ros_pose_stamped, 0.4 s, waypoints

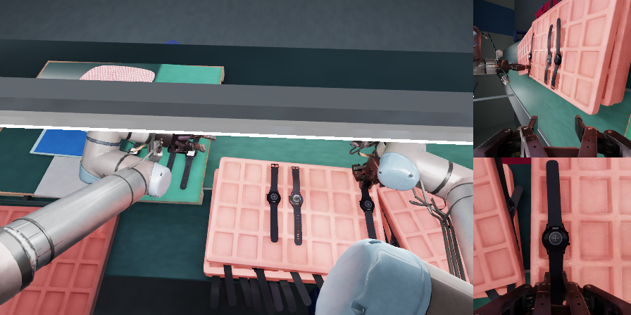R 538 -435 129, 0 1 -100, 6 100 1, 18. L 588 48 245, 18 -83 -53, -5 53 -85, 60. Camera 118 -58 899, 54 3 -84, 5 -100 0
right_pose: {position: {x: 0.5377, y: -0.4348, z: 0.1287}, orientation: {x: -0.031, y: -1.000, z: -0.003, w: 0.001}}
right_gripper: {position: 0.0184}
left_pose: {position: {x: 0.5885, y: 0.0477, z: 0.2453}, orientation: {x: -0.065, y: 0.872, z: -0.480, w: 0.070}}
left_gripper: {position: 0.0595}

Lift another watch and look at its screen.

right_pose: {position: {x: 0.5399, y: -0.4339, z: 0.1196}, orientation: {x: -0.031, y: -1.000, z: -0.003, w: 0.005}}
right_gripper: {position: 0.0334}
left_pose: {position: {x: 0.5885, y: 0.0477, z: 0.2454}, orientation: {x: -0.064, y: 0.872, z: -0.480, w: 0.070}}
left_gripper: {position: 0.0599}
